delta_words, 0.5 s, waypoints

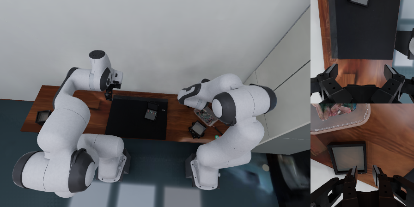R 263 1074 610, -12 97 22, -86 1 -51, 29. L -257 845 526, -2 100 1, -7 1 -100, 85. Camera 1156, 1 88 47, 100 -1 0

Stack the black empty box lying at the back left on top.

R left 6 down 51 away 6 ccw 1 tipleft 1 open 1
